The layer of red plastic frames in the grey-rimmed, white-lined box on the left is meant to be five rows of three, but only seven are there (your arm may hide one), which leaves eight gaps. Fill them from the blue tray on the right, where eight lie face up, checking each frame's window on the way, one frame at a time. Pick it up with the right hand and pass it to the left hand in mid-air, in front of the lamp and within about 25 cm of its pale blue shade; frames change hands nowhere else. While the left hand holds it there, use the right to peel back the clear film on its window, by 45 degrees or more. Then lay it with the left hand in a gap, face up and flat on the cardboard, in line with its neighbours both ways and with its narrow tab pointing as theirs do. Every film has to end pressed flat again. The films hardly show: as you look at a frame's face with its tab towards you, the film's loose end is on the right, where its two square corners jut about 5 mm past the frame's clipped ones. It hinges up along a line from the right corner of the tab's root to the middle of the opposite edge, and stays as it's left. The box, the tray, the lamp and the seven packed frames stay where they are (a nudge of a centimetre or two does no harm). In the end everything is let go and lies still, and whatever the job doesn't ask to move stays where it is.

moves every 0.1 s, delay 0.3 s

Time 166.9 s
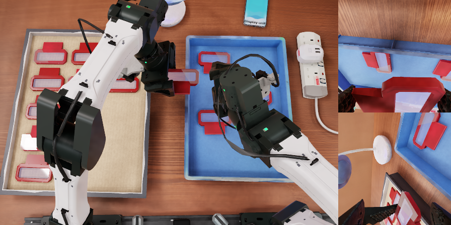C572 R528674333482563575520577440061 L501689334540590482509516598070

R507518536479504508500 L495500502514526505490
R508520537480504508500 L493501502513525505490
R506516533484503507500 L493500502511521505490
R507517533485504506500 L493499502511521505490
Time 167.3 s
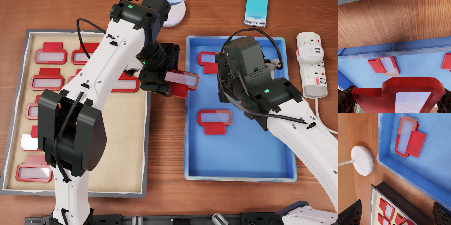C572 R532679340485580558515560421066 L501688333536591482529507595070

R508519535485504506500 L493498502511522505490
R509518534487504505500 L493498502510520505490
R511521534484505504500 L492498502511522505490
R512522534481505503500 L490498502511525505490
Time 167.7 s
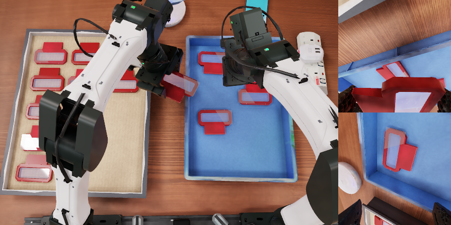C572 R536686348486591540509542410066 L500689332531593482548500588070

R511521536480506503500 L488497500512528506490
R511522532479507502500 L487496500512529506490
R508521527483507502500 L486496499512530506490
R505522524487507502500 L485495498511531506490
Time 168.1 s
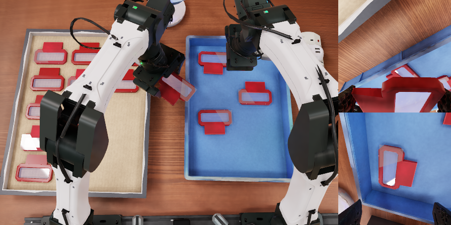C572 R541693356489598519504520402066 L498689332525595483565496576070

R503527516492506502500 L483494496510531506490
R502532512497505503500 L482494494510531507490
R503528506498505503500 L481494494510531507490
R504524501497505502500 L480495493509531507490
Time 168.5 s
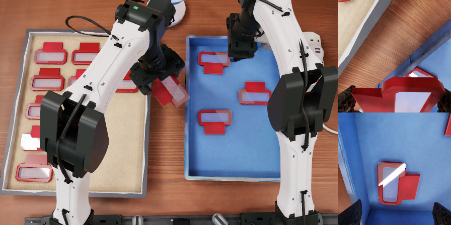C572 R543700363492600498501498400066 L495690332518597485585492552070

R504517500497504502500 L479496493508532507490
R504513501497504502500 L478496494507532508490
R504510502498504503500 L478496494507532508490
R504510502498504503500 L477496494506531508490
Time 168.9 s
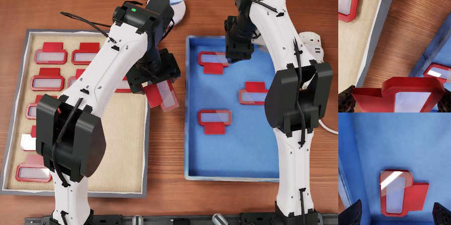C572 R543705363492600499500499400066 L492689330512598487595492529070

R504510502498504503500 L477495494506531508490
R504510502498504502500 L477495495506531508490
R504509501498503502500 L477495494505531508490
R501509500498502501500 L477495495504531508490
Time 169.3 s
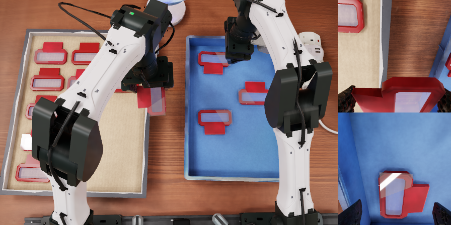C572 R543705363491600499500499400066 L487690328504599489600496500070

R500508499 L477496496504531508490
R499505499 L477497495503531508490
R499502500 L478498495502531509490
R500501500 L479499496502531509490
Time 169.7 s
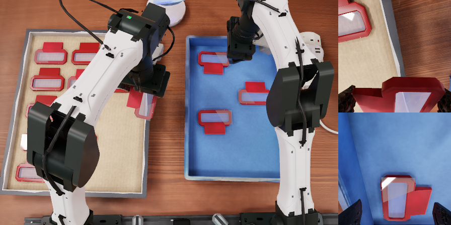C572 R544706364490599498497498400066 L483689326497600491596500471070

L480502497502531509490
L480503497501531509490
L482504499501531508490
L483505499501531508490
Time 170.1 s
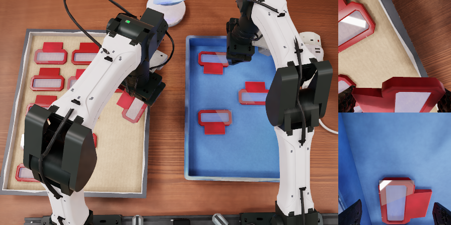C572 R544708364490599497496497400066 L478690324490599492584504445070

L484506498500531508490
L484507498499531509490
L486507498499531509490
L488506499498531509490
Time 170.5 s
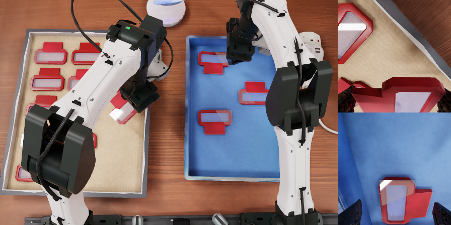C572 R544708364490599497496497400066 L475694323483598493565506424070

L489505498498531509490
L489505499497531509490
L490504499496531510490
L490503500496531510490
